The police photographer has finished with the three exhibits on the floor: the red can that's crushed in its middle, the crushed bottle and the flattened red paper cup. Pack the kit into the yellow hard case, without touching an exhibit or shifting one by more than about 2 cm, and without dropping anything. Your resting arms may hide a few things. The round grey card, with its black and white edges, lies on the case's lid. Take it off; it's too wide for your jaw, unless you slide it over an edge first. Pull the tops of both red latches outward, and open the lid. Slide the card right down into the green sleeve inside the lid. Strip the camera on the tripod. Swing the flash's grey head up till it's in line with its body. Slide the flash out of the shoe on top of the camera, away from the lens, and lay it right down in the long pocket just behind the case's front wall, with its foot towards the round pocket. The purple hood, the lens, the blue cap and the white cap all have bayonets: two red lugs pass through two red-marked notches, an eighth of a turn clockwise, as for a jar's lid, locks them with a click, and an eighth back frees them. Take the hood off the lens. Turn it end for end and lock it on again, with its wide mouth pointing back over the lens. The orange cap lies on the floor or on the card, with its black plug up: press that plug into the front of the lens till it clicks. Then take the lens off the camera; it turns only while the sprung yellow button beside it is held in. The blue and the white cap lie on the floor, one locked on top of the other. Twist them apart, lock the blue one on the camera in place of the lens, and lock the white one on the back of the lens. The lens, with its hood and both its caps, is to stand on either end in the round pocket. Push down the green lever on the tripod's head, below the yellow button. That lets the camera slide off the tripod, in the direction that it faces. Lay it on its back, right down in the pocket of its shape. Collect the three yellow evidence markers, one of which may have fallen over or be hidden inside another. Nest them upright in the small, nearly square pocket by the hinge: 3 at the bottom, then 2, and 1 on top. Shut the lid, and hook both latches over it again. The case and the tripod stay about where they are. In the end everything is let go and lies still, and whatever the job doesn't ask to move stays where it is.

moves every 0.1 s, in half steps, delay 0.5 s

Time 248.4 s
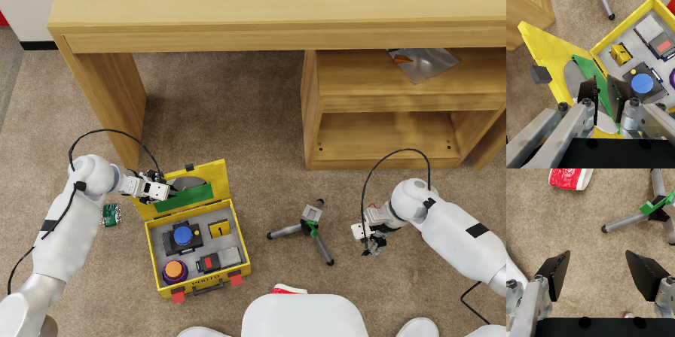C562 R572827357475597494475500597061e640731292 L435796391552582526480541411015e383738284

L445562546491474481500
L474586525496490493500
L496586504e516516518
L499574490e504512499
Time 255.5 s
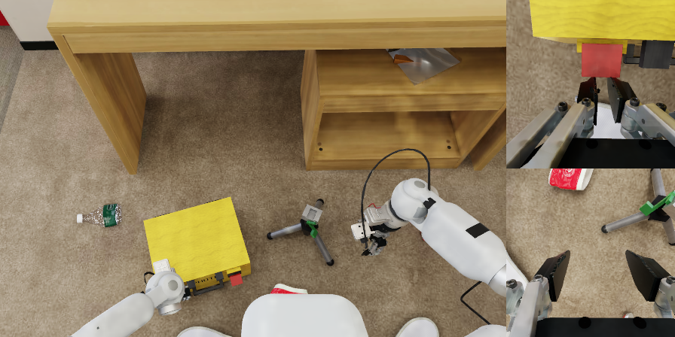C562 R572827357475597494475500597061e640731292 L436867326496599514596500530015e383753260

L636514542
L633516542
L615514543
L597512543
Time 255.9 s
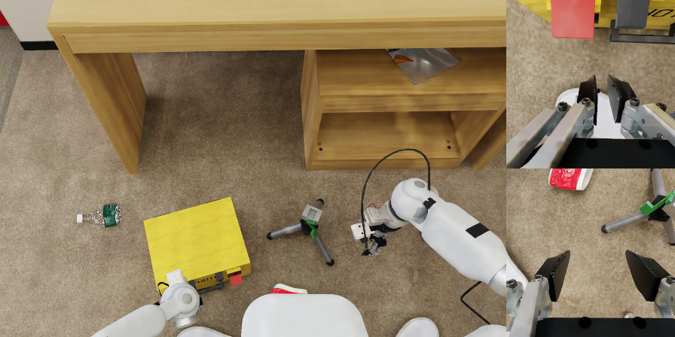C562 R572827357475597494475500597061e640731292 L450868322495599513596501529015e389761261

L542502548
L503494551
L477482547
L485474537
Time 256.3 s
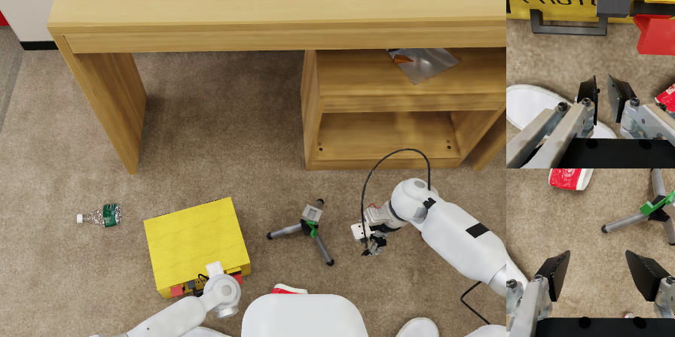C562 R572827357475597494475500597061e640731292 L477871330497599513596499529015e405778269

L486476539e487480533
L486480542e488476538
L488490529
L490494522
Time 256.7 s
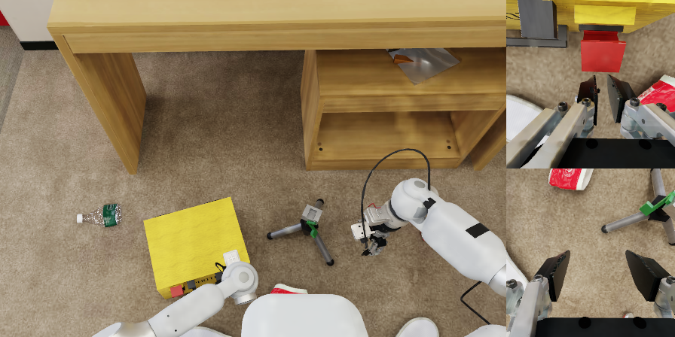C562 R572827357475597494475500597061e640731292 L482870338497599513596499529015e413782276

L481474493504498502529
L471454467504498502529
L439428461503500500522
L417414464501502499507e404416470
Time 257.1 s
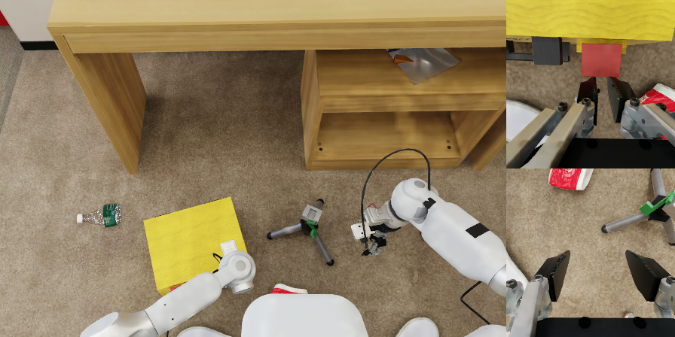C562 R572827357475597494475500597061e640731292 L481867341497599511596500529015e411779279

L392402478e394392471
L399402477
L444440488
L484476500
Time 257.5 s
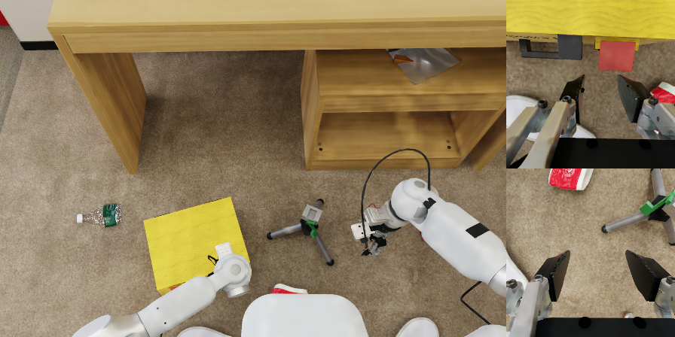C562 R572827357475597494475500597061e640731292 L472858335496599512596500529043e400771275

L506498498
hold
hold
hold
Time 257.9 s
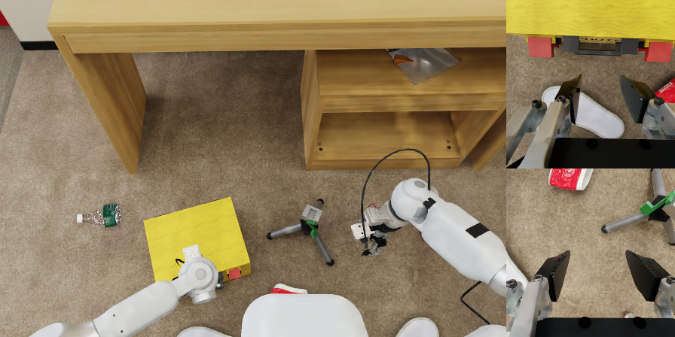C562 R572827357475597494475500597061e640731292 L456843332495599514596500529044e388758270

hold
hold
hold
hold
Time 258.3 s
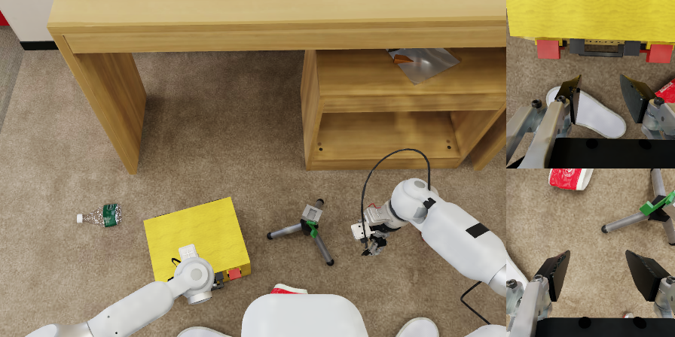C562 R572827357475597494475500597061e640731292 L456843331496599514596500529044e387756270

hold
hold
hold
hold
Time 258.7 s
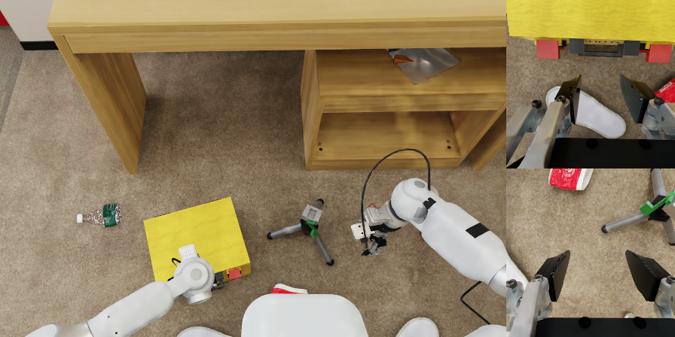C562 R572827357475597494475500597061e640731292 L456843331496599514596500529044e387756270

hold
hold
hold
hold
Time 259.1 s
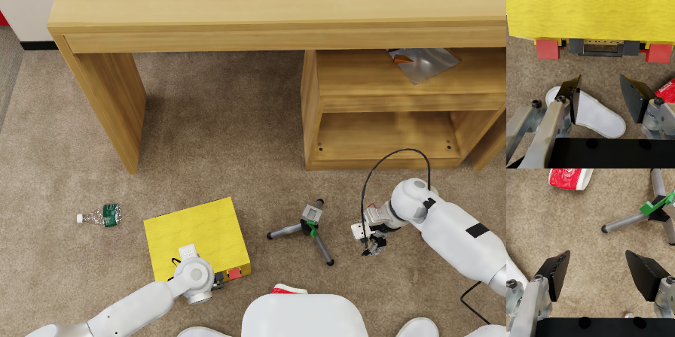C562 R572827357475597494475500597061e640731292 L456843331496599514596500529044e387756270

done
